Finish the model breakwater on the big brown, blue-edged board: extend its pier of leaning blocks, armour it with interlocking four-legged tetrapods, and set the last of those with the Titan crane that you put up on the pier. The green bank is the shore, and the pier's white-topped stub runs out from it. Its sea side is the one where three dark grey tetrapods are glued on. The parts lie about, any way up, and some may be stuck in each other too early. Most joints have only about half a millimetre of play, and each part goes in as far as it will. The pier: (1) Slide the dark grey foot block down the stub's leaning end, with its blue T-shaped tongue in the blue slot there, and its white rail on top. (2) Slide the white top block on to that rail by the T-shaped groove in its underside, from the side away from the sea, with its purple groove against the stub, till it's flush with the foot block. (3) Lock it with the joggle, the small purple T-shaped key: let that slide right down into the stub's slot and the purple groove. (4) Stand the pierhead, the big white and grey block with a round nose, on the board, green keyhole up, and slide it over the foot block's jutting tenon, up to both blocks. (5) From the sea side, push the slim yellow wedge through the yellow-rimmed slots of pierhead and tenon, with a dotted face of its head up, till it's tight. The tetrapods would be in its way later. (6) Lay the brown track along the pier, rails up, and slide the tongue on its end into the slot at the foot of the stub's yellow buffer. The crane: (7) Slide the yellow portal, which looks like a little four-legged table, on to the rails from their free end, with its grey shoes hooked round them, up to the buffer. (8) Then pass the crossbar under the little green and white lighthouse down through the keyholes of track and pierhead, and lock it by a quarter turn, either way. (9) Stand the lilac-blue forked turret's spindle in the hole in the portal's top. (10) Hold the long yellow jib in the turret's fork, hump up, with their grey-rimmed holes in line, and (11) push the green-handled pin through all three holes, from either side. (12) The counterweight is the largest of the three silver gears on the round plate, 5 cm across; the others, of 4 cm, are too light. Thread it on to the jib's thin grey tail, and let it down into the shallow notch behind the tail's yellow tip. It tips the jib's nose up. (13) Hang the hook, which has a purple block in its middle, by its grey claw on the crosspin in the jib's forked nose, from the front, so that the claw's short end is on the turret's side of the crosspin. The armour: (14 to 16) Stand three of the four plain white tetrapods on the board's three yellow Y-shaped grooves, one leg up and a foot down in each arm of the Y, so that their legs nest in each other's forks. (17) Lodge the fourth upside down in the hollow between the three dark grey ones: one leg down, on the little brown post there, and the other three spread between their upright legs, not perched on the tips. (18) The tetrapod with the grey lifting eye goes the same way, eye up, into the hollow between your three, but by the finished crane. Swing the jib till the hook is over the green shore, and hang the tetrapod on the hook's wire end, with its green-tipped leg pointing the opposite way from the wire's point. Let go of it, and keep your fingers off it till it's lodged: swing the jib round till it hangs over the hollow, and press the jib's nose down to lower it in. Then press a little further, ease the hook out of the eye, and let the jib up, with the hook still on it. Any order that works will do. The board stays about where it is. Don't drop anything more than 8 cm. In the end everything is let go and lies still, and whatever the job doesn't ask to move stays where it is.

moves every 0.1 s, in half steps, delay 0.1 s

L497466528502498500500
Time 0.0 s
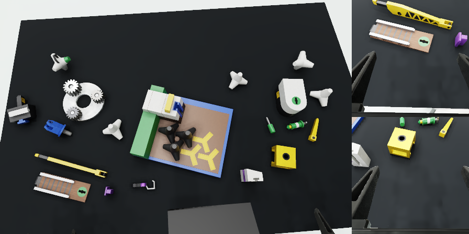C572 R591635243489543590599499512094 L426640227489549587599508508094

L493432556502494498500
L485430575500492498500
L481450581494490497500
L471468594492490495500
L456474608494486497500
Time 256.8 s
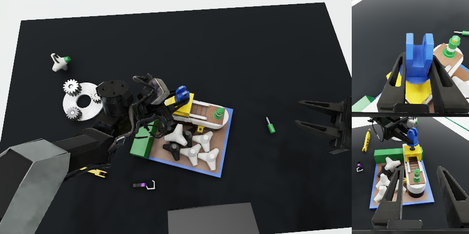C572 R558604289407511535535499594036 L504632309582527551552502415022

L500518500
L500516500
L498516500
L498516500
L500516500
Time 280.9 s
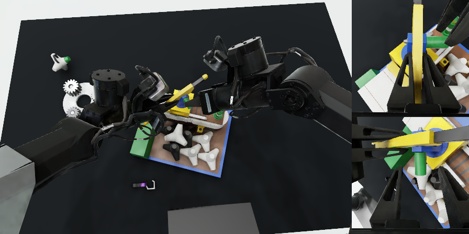C572 R509623305427566518566560546039 L498629306573550546553500415010

R610450568533514535500
R614448546539508534500
R617444517546504528500
R617444498550502521500
R603448471553496513500
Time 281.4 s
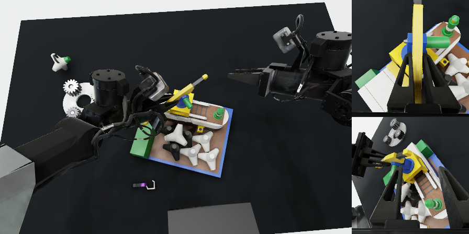C572 R538611316413529540549554568039 L498629306573550546553500415010

R592454456553494509500
R576466437552490503500
R567474426555488495500
R551482420547488490500
R541488419541488490500
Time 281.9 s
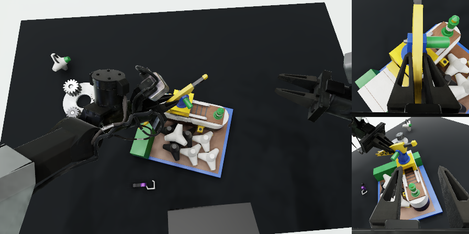C572 R553604302409511540541520589039 L498629306573550546553500415010

R528494430531490491500
R521500444523494490500
R512502461515496493500
R506500474510498495500
R503502486
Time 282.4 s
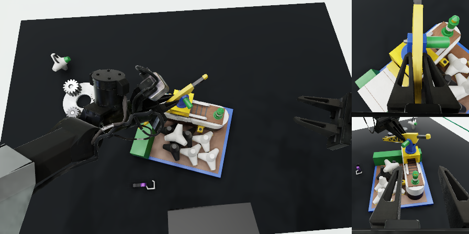C572 R558603290407510536536499593039 L498629306573550546553500415010

R503500494
hold
hold
hold
L500500502502504498491
L498500502504506498491
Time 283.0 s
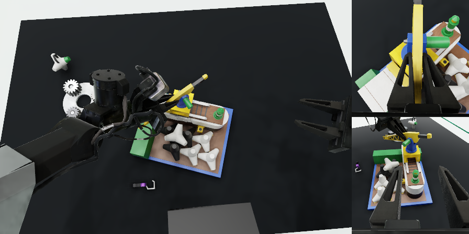C572 R558603290407510536536497593039 L498629306574549546552501415010

L496504504507516493491
L495502506509526489491
L493506509507528487491
L495506510505530486491
L495508508503520490491
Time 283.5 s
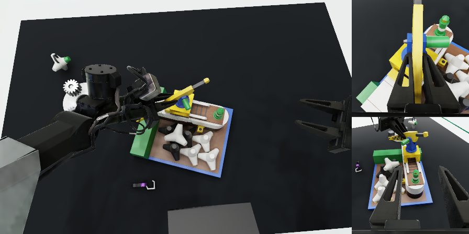C572 R558603289407510536536498593039 L497629306588537530531503405010

L497506508501510494491
L498504504
hold
hold
hold
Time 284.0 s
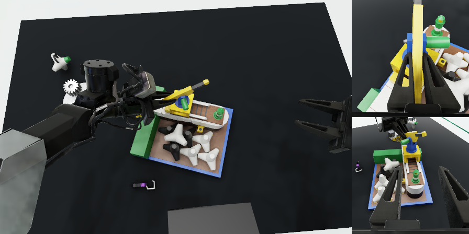C572 R558603289407510536536498593039 L497630307589536527528503404010

L500500500500500500523
L500500500500500500523
L500500500500500500517
hold
hold
